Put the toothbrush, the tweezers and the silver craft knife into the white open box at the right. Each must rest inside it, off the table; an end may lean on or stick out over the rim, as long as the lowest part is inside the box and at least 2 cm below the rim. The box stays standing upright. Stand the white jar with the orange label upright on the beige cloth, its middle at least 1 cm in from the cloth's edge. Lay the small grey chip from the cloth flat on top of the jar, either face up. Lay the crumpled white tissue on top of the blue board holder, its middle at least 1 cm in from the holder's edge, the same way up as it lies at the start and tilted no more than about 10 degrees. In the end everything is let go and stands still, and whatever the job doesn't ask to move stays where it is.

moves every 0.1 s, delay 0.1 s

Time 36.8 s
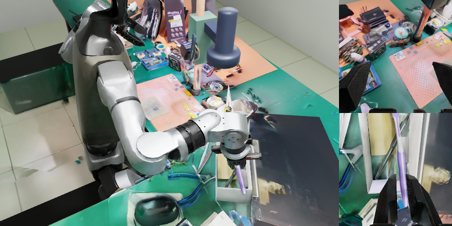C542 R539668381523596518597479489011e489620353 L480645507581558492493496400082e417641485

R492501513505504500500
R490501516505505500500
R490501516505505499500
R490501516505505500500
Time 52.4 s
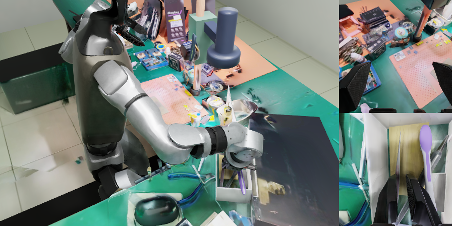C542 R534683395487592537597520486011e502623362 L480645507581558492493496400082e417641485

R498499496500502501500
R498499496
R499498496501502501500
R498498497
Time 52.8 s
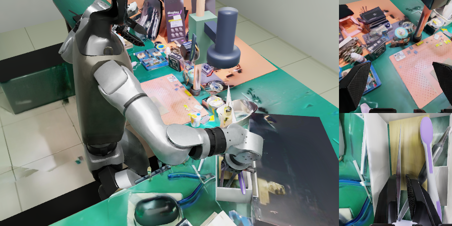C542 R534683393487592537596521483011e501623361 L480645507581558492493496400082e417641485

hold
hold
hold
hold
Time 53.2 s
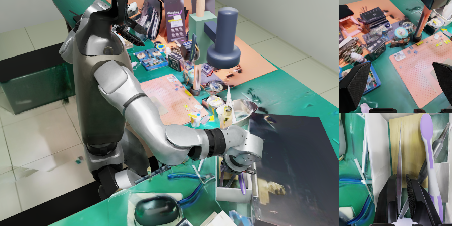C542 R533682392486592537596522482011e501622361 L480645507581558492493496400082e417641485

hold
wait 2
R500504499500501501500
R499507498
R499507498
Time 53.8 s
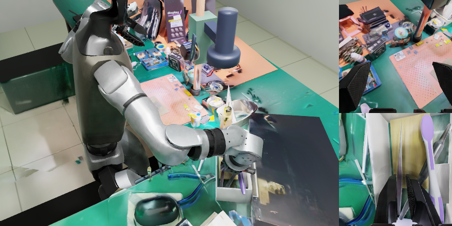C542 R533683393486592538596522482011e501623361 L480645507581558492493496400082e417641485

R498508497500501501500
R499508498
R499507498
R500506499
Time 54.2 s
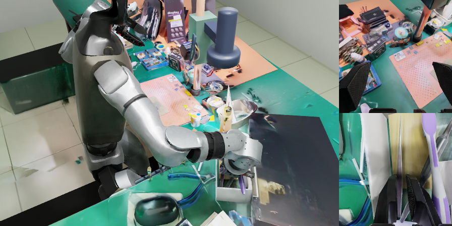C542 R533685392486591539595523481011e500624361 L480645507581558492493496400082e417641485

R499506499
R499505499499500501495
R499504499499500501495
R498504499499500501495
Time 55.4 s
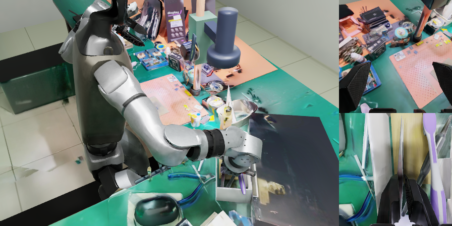C542 R532682391487592536596521483007e500622360 L480645507581558492493496400082e417641485

R502495503
R502496502
R503496502
R503496501
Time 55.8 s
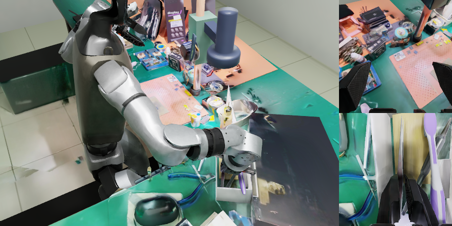C542 R532682391486592536596521483007e500621360 L480645507581558492493496400082e417641485

R502497501
R501498501
hold
hold
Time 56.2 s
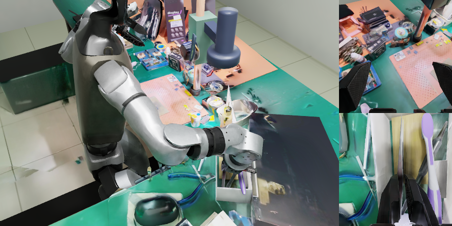C542 R533681391487592536597520484007e500621360 L480645507581558492493496400082e417641485

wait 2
R500502500
R500504500
R500506500500499500500
R499507500
R499508498
R499508498
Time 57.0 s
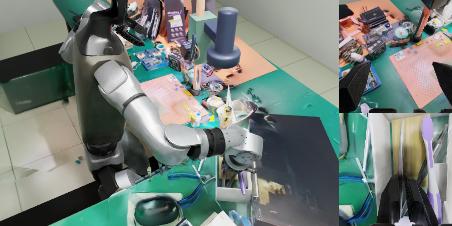C542 R533682392487592538597520484007e500622361 L480645507581558492493496400082e417641485

R499509498499499501500
R499509497
R498508497
R498506498
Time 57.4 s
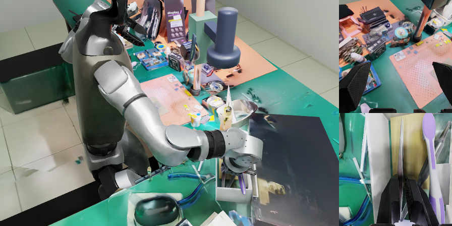C542 R533683392486591538597521485007e500623361 L480645507581558492493496400082e417641485

R498507499
R498508498
R499507498499499500514
R499506497
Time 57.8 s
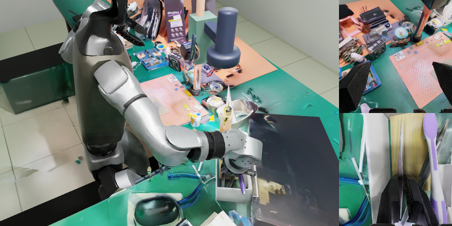C542 R533685392486591538597521485012e500624361 L480645507581558492493496400082e417641485

R499505498499499500496
R498504498499499500492
R498504498
R498503498
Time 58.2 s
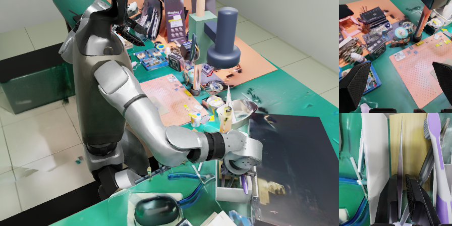C542 R533685392486591538597521486011e500624361 L480645507581558492493496400082e417641485

R499502499
R499502499
hold
hold
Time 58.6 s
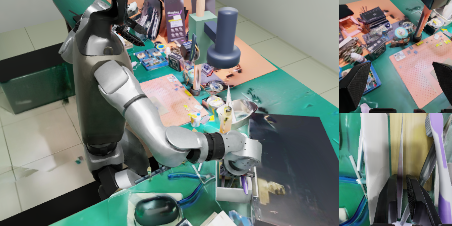C542 R533686392486592537597521486011e500624361 L480645507581558492493496400082e417641485

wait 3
R500495500
R500489500
R501483500
R502480501
R503479503
R502483503
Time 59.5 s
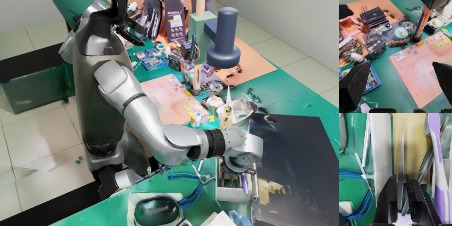C542 R533682391485592536597521486011e500621360 L480645507581558492493496400082e417641485

R501483504502501499508
R499482506502502498508
R499480507502502498500
R498480508502502498500
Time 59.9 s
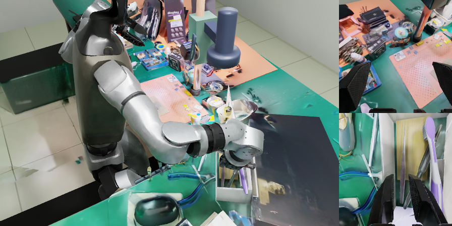C542 R532676391487592536597520485018e499618359 L480645507581558492493496400082e417641485

R498480507503503497500
R499483507503502497500
R496489510503503496500
R494494513504504494500
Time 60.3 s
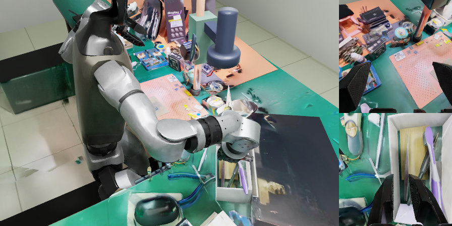C542 R531672393490592538597517483019e497615357 L480645507581558492493496400082e417641485

R491495514504505493500
R491493517505505492500
R493492516505504493500
R493493516505504493500
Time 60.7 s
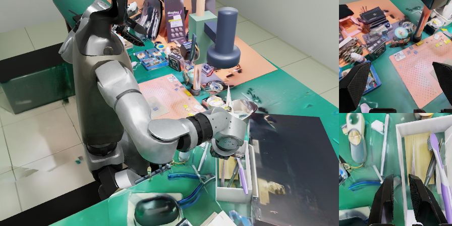C542 R528671397499592540597511478019e494612354 L480645507581558492493496400082e417641485

R493494516505505492500
R491494516505505492500
R492493517505504492500
R494493517505504492500
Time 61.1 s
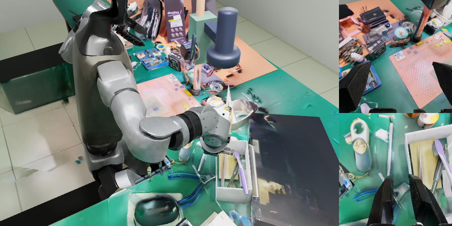C542 R525671400509590543596504472019e490609353 L480645507581558492493496400082e417641485

R495498515504503493500
R496502513503503495500
R497505512502502496500
R495507509501502498500
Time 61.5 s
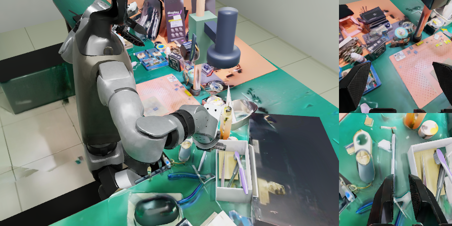C542 R523671405518587545595497468019e489609352 L480645507581558492493496400082e417641485

R494508506500502498500
R495507505
R495506505500502499500
R497507503
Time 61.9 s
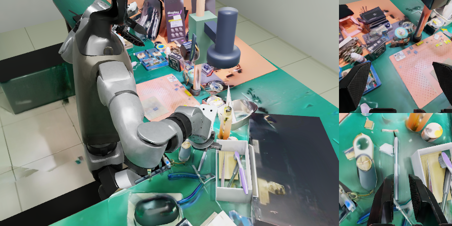C542 R522674408522586545594494465019e489613352 L480645507581558492493496400082e417641485

R498507502
R499507501499500501500
R501506499
R501506498
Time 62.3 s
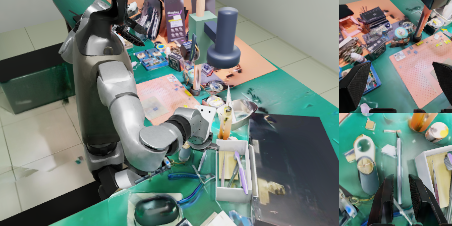C542 R521676409522586546594495465019e489615352 L480645507581558492493496400082e417641485

R501506499498500500500
R501506500
R500506499
R500506498
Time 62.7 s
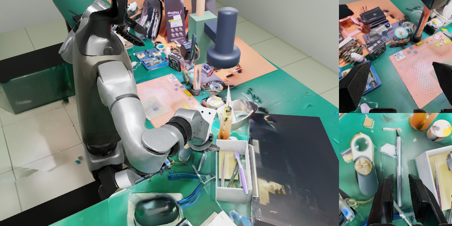C542 R522678409521587545594495465019e489617353 L480645507581558492493496400082e417641485

R501505499
R501505500499500500500
R501505501
R501505500
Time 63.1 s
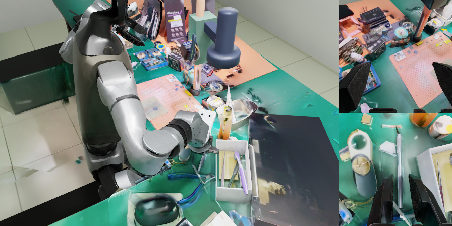C542 R522680409521587544594495465019e490619353 L480645507581558492493496400082e417641485

R501504499
R501502499
hold
hold
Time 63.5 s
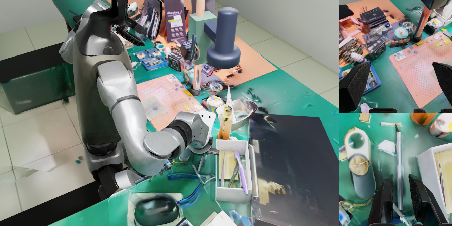C542 R522681409521588543593495465019e490620353 L480645507581558492493496400082e417641485

hold
R501504501
R501508501499500500500
R501511501
R501513499
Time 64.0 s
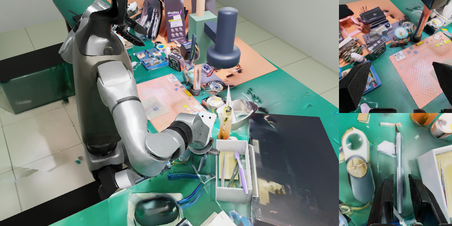C542 R522683410521587544594495465019e490622354 L480645507581558492493496400082e417641485

R501511499
R501508500
R500504501500499500492
R500501500500499500492
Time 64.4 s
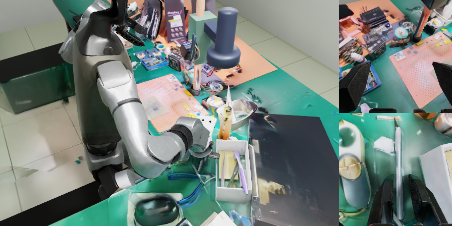C542 R523687409522588542593494465017e490624354 L480645507581558492493496400082e417641485

R500500500500499500489
R499500501500500500491
R500500500500500500493
R499500500500500500495
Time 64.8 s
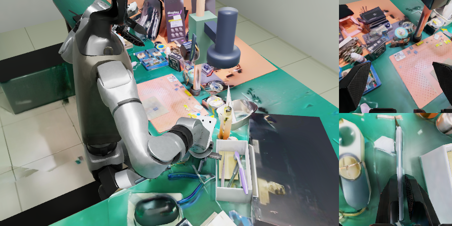C542 R523687409521588542594494465009e490624354 L480645507581558492493496400082e417641485

R499500500500500500495
R498494499
R498488498
R498483498
R498484499
R497484499
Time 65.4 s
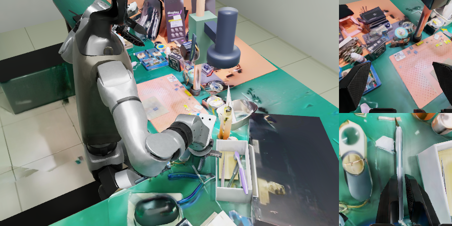C542 R522683408521588542594493466009e490621354 L480645507581558492493496400082e417641485

R498483499
R498482499
R498482499
R498483499
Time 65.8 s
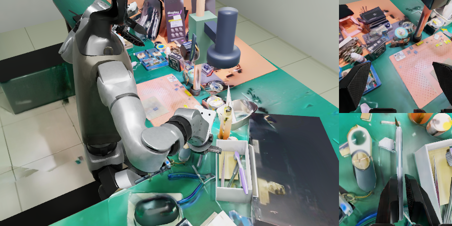C542 R521678407521589541594493466009e489615352 L480645507581558492493496400082e417641485

R498483500
R498482501
R499481501
R500486502
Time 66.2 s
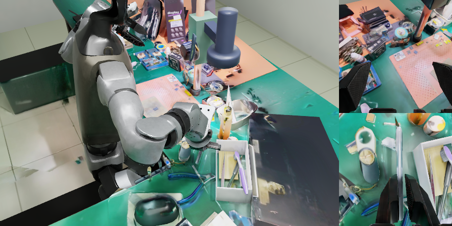C542 R520672405521589541594494466009e488609352 L480645507581558492493496400082e417641485

R501492503e498499499
R502496504e498505498
R502498501
R503499499
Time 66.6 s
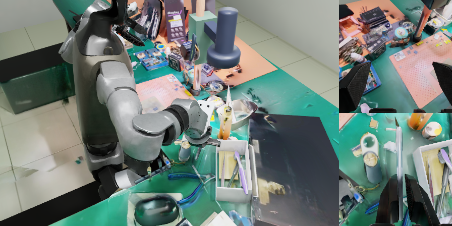C542 R520670406521588543594495465009e487607352 L480645507581558492493496400082e417641485

R502499499
hold
hold
hold
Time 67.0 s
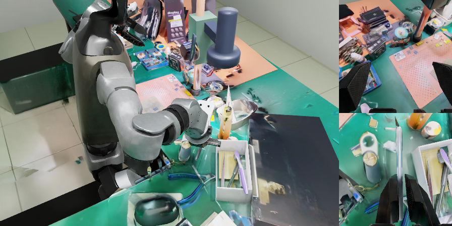C542 R520670406521588542594494465009e487607352 L480645507581558492493496400082e417641485

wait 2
R505500497500498499492
R509499493499497499492
R513499489498496498492
R512500487498496498492
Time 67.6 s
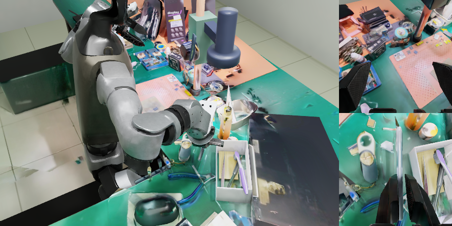C542 R522669405521588543594493468009e487606352 L480645507581558492493496400082e417641485

R512500488498496498492
R513499489499495497492
R514498489499495497492
R513499487498496498492
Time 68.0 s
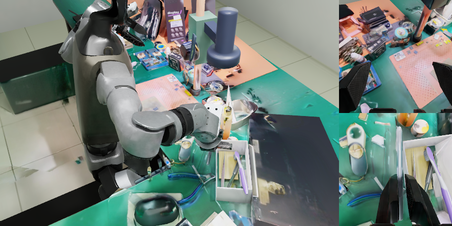C542 R526669401521588543596490473009e487605352 L480645507581558492493496400082e417641485

R513499487498496497492
R513499488498496497492
R513499488498495498492
R513499488498496498492
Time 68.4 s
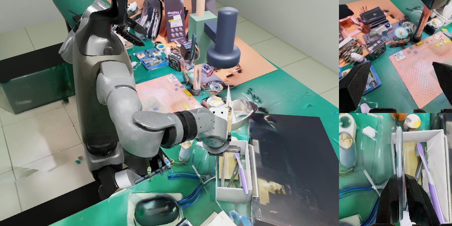C542 R530669397521588542597486479009e487605352 L480645507581558492493496400082e417641485

R512502487498496498492
R511504487498496498492
R512504487498495498492
R511504487498496498492
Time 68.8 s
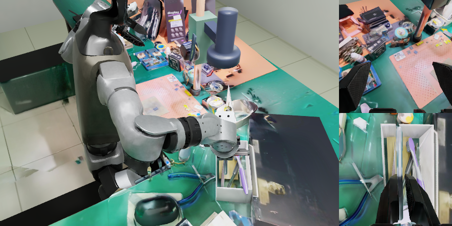C542 R534669393521588542597484485009e488608352 L480645507581558492493496400082e417641485

R508509491498498499492
R504513495
R501516498
R500517498
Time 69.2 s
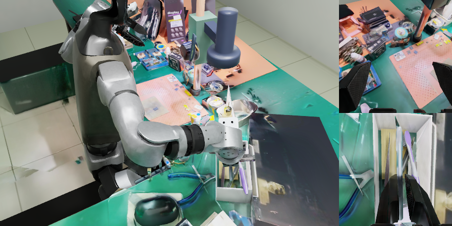C542 R537672390521589541598482488009e489612352 L480645507581558492493496400082e417641485

R500516499
R501515499
R502516499
R502516499
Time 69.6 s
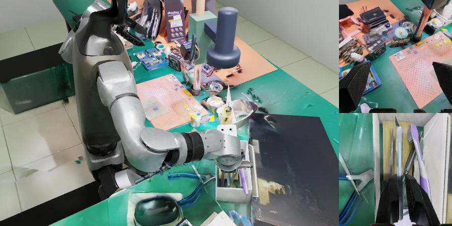C542 R536678390520589541598483488009e489616352 L480645507581558492493496400082e417641485

R501514499
R501510499
R501506500
R502503500500500499514
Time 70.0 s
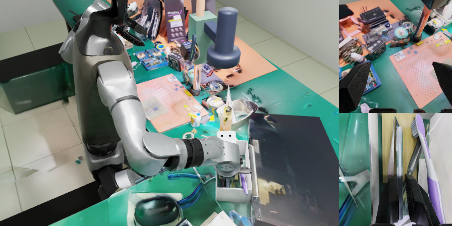C542 R536683390520589540598483488009e489620353 L480645507581558492493496400082e417641485

R502501501501500499505
hold
hold
hold
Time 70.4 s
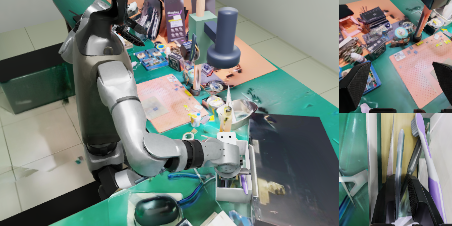C542 R537684390521589541598483488014e489620353 L480645507581558492493496400082e417641485

hold
hold
R500494500
R500488500
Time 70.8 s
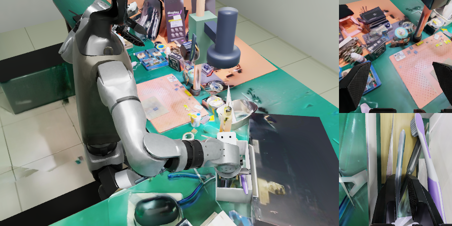C542 R537684389521589541598482488013e489620353 L480645507581558492493496400082e417641485

R500483501
R499483502
R498483502
R499482502
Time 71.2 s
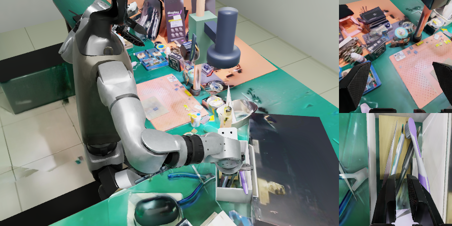C542 R537679389522589540597481488013e489617352 L480645507581558492493496400082e417641485

R500482503e498493498
R499482502e497493498
R500481502
R500483502
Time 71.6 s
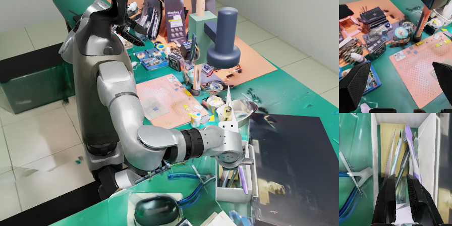C542 R537673389522589540598482488013e488613352 L480645507581558492493496400082e417641485

R500483502
R499483502
R500481502
R500487502
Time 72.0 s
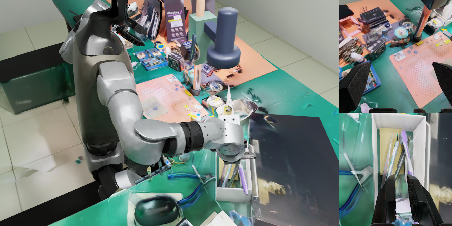C542 R537667389522589540597481488013e488609352 L480645507581558492493496400082e417641485

R499493502
R499497502
R499498501
hold
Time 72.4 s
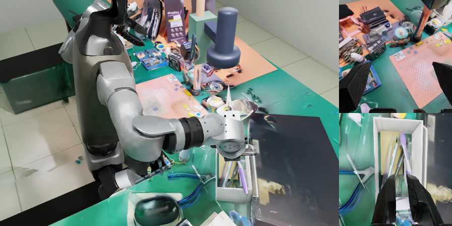C542 R537665389522589540598482488013e488607352 L480645507581558492493496400082e417641485

hold
hold
hold
hold
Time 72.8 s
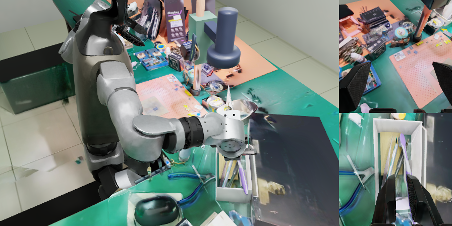C542 R537665389522589541597482487013e488607352 L480645507581558492493496400082e417641485

hold
L500501501e500499500
L500503504501501501500e499498502
L500507508501503503500e499495504
L501511512502505505500e498492507
L500516516503506507500e498490508
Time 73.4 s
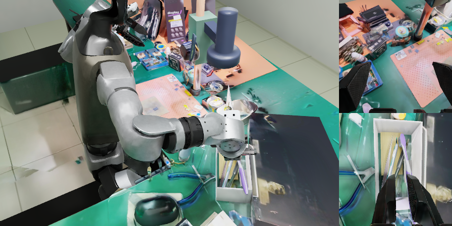C542 R537665389522589541598482487013e488607352 L480647508579560490490497401082e417640485

L498521519504506509500e498489509
L496526521505507511500e498488509
L493530521506508513500e499486510
L488534521506508514500e499485510
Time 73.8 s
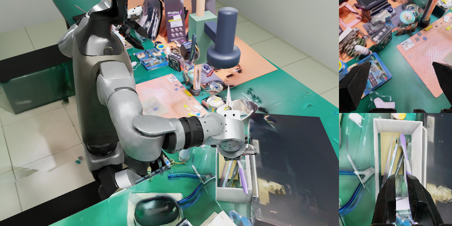C542 R537665389522589541598482487013e488607352 L479655514571569487483500402082e416636489

L483537520505509515500e499485509
L479538519505510516500e501485510
L475537518506510516500e502486509
L471534515505510516500e501487508
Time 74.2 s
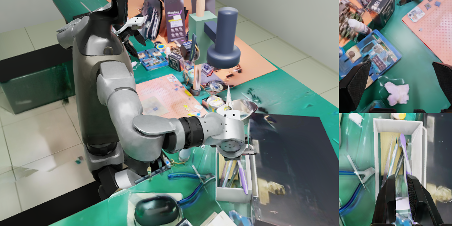C542 R537665389522589541598482487013e488607352 L473668521554583485471501404082e416631492

L469530513505509515500e502488507
L470524511504509514500e502489506
L473519509503508512500e502491505
L478513507502506509500e502493504
